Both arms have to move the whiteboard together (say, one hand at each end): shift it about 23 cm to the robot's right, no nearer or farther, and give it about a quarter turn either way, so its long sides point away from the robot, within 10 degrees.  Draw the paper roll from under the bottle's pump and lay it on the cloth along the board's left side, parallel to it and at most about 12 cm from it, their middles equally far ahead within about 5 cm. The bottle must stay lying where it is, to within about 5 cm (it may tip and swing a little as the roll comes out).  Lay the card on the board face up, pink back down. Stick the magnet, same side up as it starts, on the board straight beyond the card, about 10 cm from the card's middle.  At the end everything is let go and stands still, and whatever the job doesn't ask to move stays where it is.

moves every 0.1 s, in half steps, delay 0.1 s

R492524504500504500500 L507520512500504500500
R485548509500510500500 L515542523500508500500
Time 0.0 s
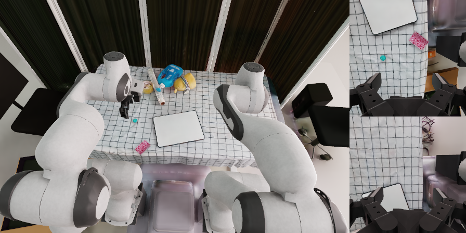C557 R575704376502600498490498401085e564618260 L450704388499600499490499400085e440618271

R471594516500520500500 L531590550500518500500
R457638521500528502500 L548636569498528500500
R445668523498532502500 L559670584494534500500
R441680524496534504500 L564688590490536501500
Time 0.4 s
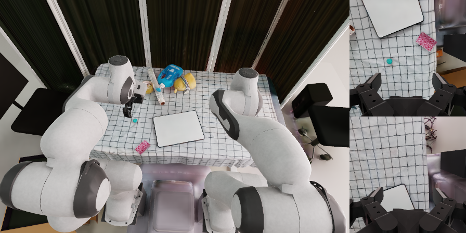C557 R573714379503600501482501402085e563616265 L454712394499600504483504402085e440615279

R441680524496534504500 L564692594490536501500
R441676526496536504500 L562690598490536501500
R441674526496536504500 L562684602492536500500
R441674526496536506500 L563680606492536500500
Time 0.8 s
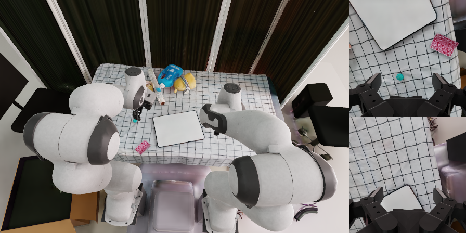C557 R565738383503600502466502406085e563612284 L463738406499600503466503406085e444611307

R441676526496536506500 L563680608494536500500
R445678525496536506500 L563682608494536500500
R463630520494526504500 L545636581496528500500
R477584517494516502500 L527590552496518502500
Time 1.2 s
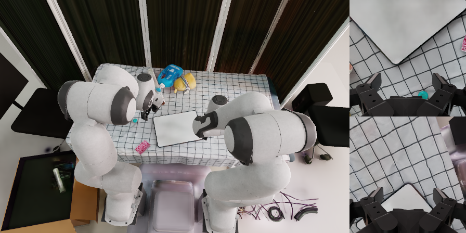C557 R557761386501600502450502413085e564612309 L471761419500600501451501413085e450617336

R491540517496508502500 L510544529498510502500
R499510516 L501512516500506502500
R503500510 L499498510
L498498504
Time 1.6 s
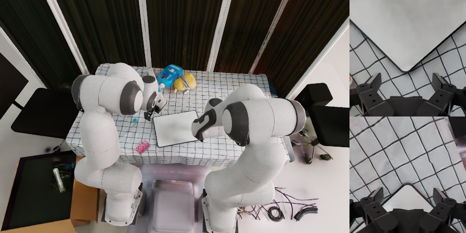C557 R555769388499600500446500416085e566615322 L474769424500600500448500415085e452623348

hold
L496502498
R498502496 L496502498
L498502498
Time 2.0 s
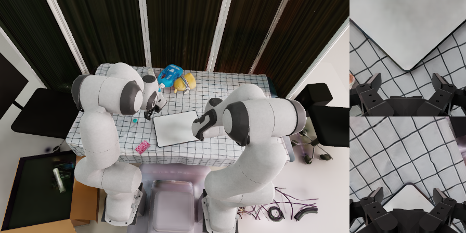C557 R555769388500600500446500416085e566615322 L474769424500600501446500416085e452623348

L498502498
L498502498
L498502498
hold
hold
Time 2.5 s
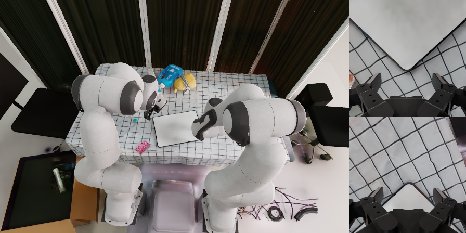C557 R555769388500600500446500416085e566615322 L474769425500600501446500416085e452623348

hold
hold
hold
hold
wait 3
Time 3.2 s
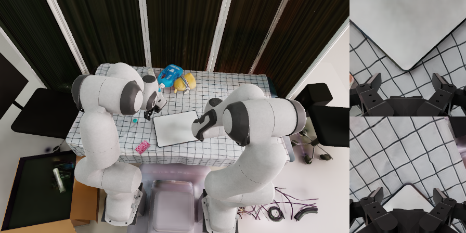C557 R555769388500600500446500416085e566615322 L474769424500600500446500416085e452623348

hold
R500518500 L502526502
R500536500 L502552504500502500500
R498546502 L502558504
R500552502 L505558510
R500546504 L505542514
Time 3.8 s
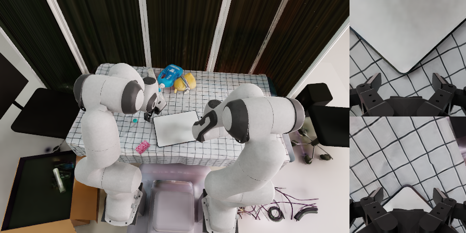C557 R555772387500600500446500416085e566617325 L473773423499600499446499416085e453625350

R499536508 L505524518
R497520512 L505512520
R497508518 L505504520
R497502520 L505504514
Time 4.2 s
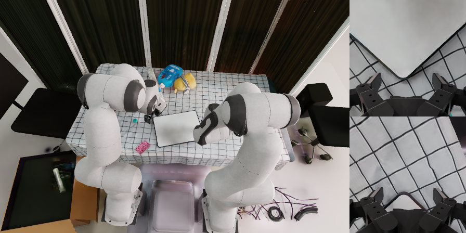C557 R555778385500600499446499416085e567619331 L473777423499600499445499416085e454627353

R497500520 L502504508
R499500518 L502506502
R499500518 L500506500
R499502514
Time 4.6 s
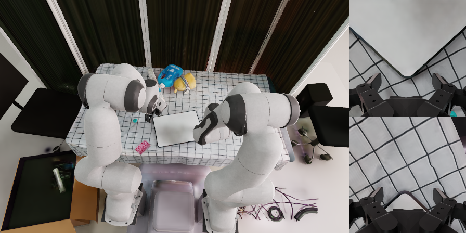C557 R555777386500600500446499416085e567619331 L474777425500600500445500416085e454627354

R499502510
R498504504
hold
hold
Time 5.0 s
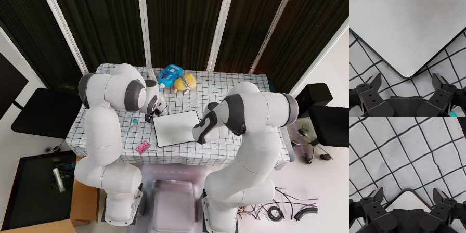C557 R555778388500600500446500416085e567620332 L474778425500600500445500416085e454628355

hold
hold
hold
hold
R500498500500502500477 L500496498500500500477
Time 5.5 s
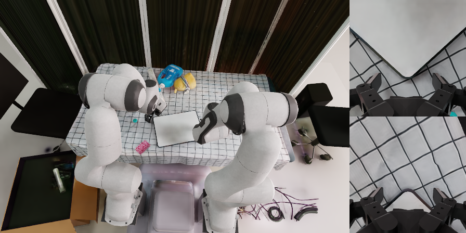C557 R555778388500600500446500416085e567620332 L474778425500600500445500416085e454628355

R500496500500502500477 L500496498500500500477
R500496500500502500464 L500496498500500500463
R500496500500500500479 L500496498500500500478
R500496500500500500479 L500496498500500500479
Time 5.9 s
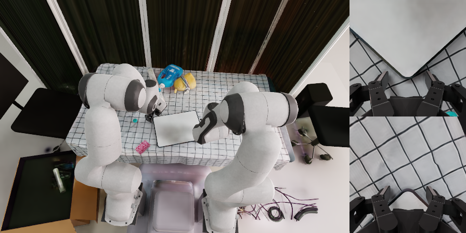C557 R555778388500600500445500416055e567620332 L474778425500600500445500416056e454628355

R500496500500500500493 L500496498500500500492
R502498498500500500490 L498498494498500500489
R500498498500500500495 L504498494498500500494
R496498500 L509498489498500500495
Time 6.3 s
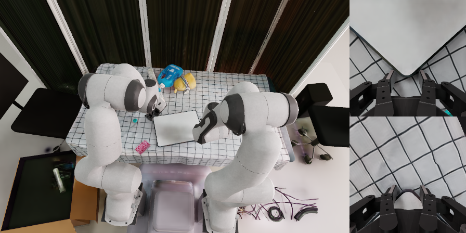C557 R555778388500600500445500416039e567620332 L473777426499600501445500416039e454628354

R488494501 L521494483
R484488501 L525488480
R480480503 L529480480
R478468505 L531468478
R474456506 L533456478
R483448517500494500500 L538448470498494498500
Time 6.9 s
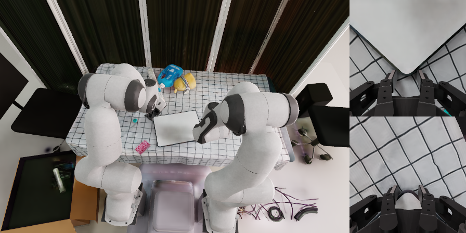C557 R556777388501600499445500417036e567619331 L473777426499600501445500416036e454627354

R492444527502488502500 L544444461498488498500
R515452541502476502500 L555454444498478498500
R531462552504466504500 L564466428498470498500
R548474565502456504500 L578476409498460498500
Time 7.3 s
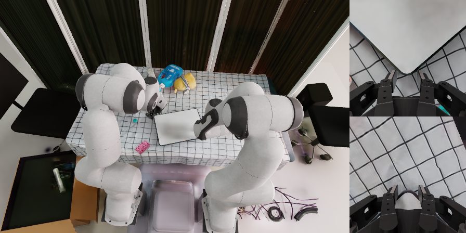C557 R559773390502600499449500414036e568617327 L475772425499600501451500413036e454625350

R559482576502448504500 L588482398498452496500
R559488584500442504500 L598482394500448496500
R556498589498440504500 L604480397502446496500
R548506589498438504500 L610478401504444496500
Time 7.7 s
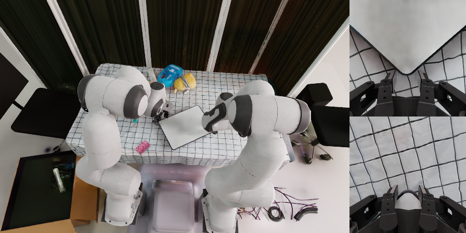C557 R574769399503600501471501404036e572618328 L484772413497600498473498404036e457622345

R540510590496438506500 L614476405504444494500
R534514588496438504500 L623476408506444494500
R527514586494438504500 L627474412506444494500
R519512583494438504500 L633474418508444494500
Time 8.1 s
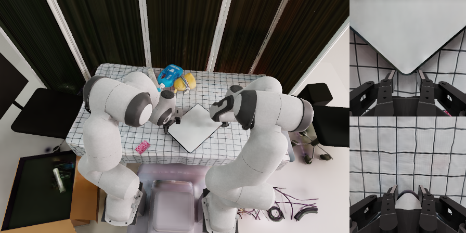C557 R587768412503600502499502400036e578621333 L497773398496600497502497400036e462621340

R513512577494438504500 L637472423507444492500
R508512572494438506500 L644472429507444492500
R506512566492438506500 L646472437507442490500
R502512560492438504500 L653472444507442490500
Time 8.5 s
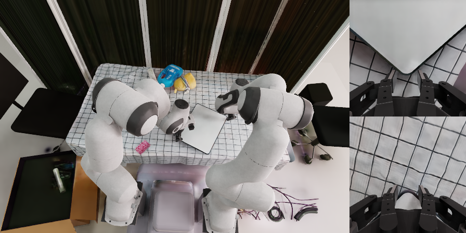C557 R595768424503600503528502404036e583626339 L513773385495600497530499405036e468620335

R503512556492438504500 L659472452507442490500
R499512546492442504500 L652476464505448492500
R494512536492448504500 L641482475503452492500
R489510523492458504500 L618490491502462494500
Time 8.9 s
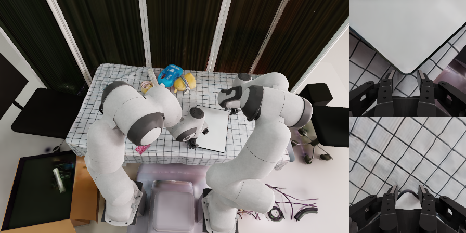C557 R599769434503600503553502415036e588631344 L532770373497600500555501416036e474620330

R487508511490466505500 L596496504500470494500
R484514501490476505500 L565508516500480496500
R484520493490484505500 L543518521500488496500
R483526489492490504500 L528522524500492496500
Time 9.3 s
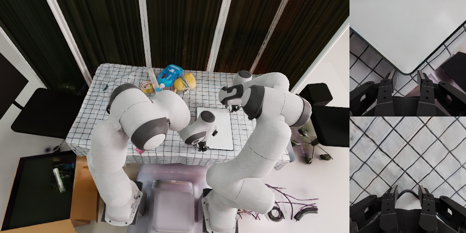C557 R600770439502600504564501423036e590634346 L542770369498600500565502424036e478622328

R483530487492492504500 L521524523500494494500
R485530489492492504500 L521522523502494494500
R488528493494492504500 L523520521501494492500
R490524495494492504500 L521516521501494492500
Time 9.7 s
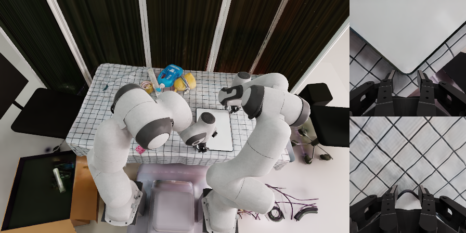C557 R600773439501600502565501424036e591636348 L542774369497600499566502425036e480624330

R492520497496492502500 L521514519502494494500
R494516496496492502500 L519512517502496494500
R496512498496492502500 L519510515502496494500
R498506502496494502524 L517506511502496494524
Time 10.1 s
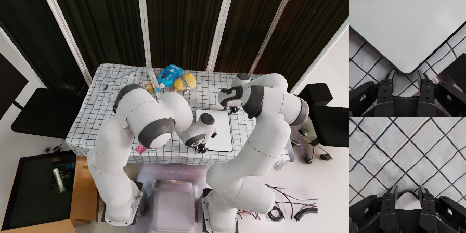C557 R600776439501600501565500424036e592638350 L542776369497600499566501425036e482625330

R502502506498494502524 L512502507502496494524
R504496508498494502540 L510496505502496494540
R507488510498494502534 L504494500500496496536
R504490508498494502523 L502494498498496498525
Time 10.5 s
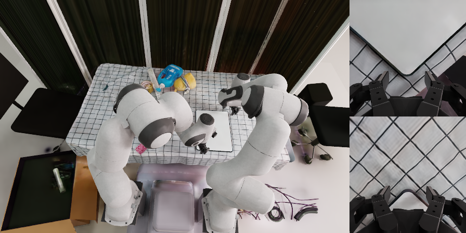C557 R600776439501600501565500424068e592638350 L543776370499600500566501425067e482625331

R504492504496494502511 L500494496498496498513
R502496500496494502500 L500494496
R500498498496494502500 L500494496
R500498498496494502500 L500494496
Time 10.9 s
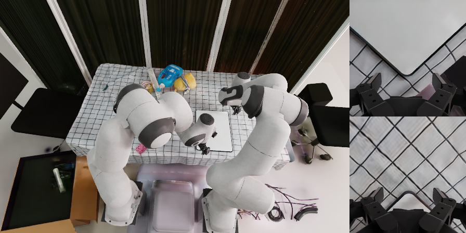C557 R601775440501600501565500424085e592638350 L543776370499600500566501425085e482625331

R500498498496494502500 L500494496
R500498500498494502500 L500494496
L500494498
L500494498
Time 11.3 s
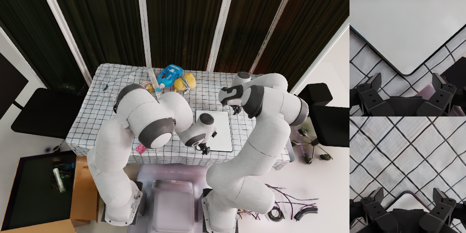C557 R601775440501600500567499426085e592638350 L543776369499600500568500427085e482625330

R496500500 L498494500
R494500500 L498494500
R496500500 L496496500
L496498498
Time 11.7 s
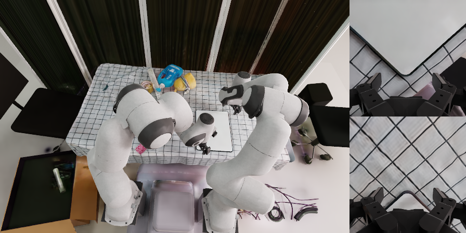C557 R601775440501600500568500427085e592638350 L544775369500600500568500427085e482625330

L494500498
L494502498
L496502498
hold
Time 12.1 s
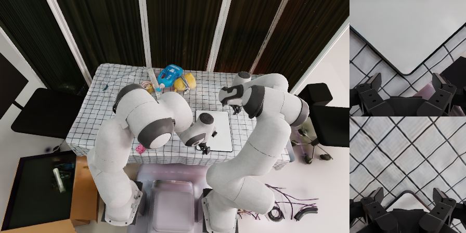C557 R601775440500600500568500426085e592638350 L543775369500600500567500426085e481624330

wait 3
R500476500 L498476506
R500450500 L495452514
R494412500 L480422527
R492378499500498498500 L464400538
